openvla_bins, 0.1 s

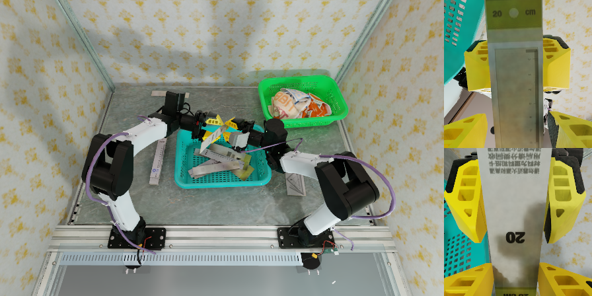R 18 -71 800, -90 -34 27, 19 -87 -46, 34. L -12 -63 775, 97 24 -1, 21 -86 -46, 45. Camera 855, 0 -50 -87

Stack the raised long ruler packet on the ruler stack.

128 128 128 128 128 128 81 128 128 127 129 128 128 78
